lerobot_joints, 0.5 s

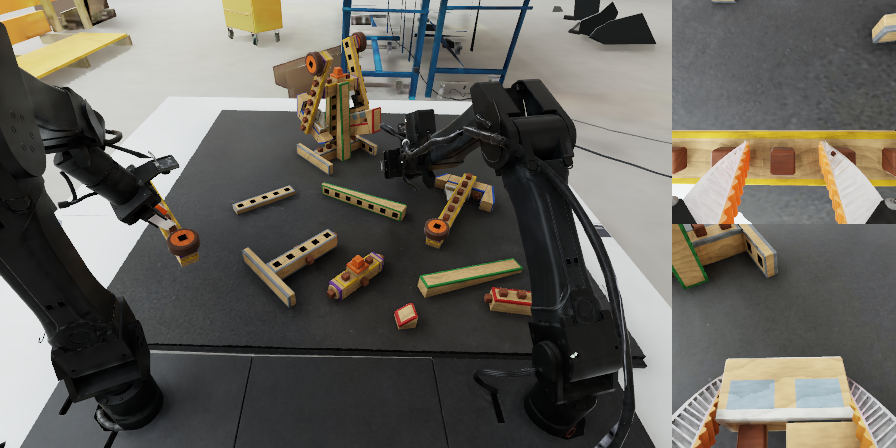R joints 17 139 92 10 3 1, 613 -148 61, 80 14 -58, 17 -99 0, 63. L joints 24 88 56 -44 24 73, 309 337 129, 35 -30 -89, -78 -62 -10, 41. Camera -218 11 557, 77 0 -64, 1 -100 1
{"right_j1.pos": 17.5, "right_j2.pos": 139.1, "right_j3.pos": 92.1, "right_j4.pos": 10.4, "right_j5.pos": 2.8, "right_j6.pos": 1.0, "right_grip.pos": 70, "left_j1.pos": 24.1, "left_j2.pos": 88.3, "left_j3.pos": 56.2, "left_j4.pos": -44.1, "left_j5.pos": 24.5, "left_j6.pos": 72.8, "left_grip.pos": 45}

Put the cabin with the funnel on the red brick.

{"right_j1.pos": 13.9, "right_j2.pos": 122.8, "right_j3.pos": 97.9, "right_j4.pos": -21.0, "right_j5.pos": 2.2, "right_j6.pos": 0.7, "right_grip.pos": 57, "left_j1.pos": 24.1, "left_j2.pos": 88.3, "left_j3.pos": 56.2, "left_j4.pos": -44.1, "left_j5.pos": 24.5, "left_j6.pos": 72.8, "left_grip.pos": 50}
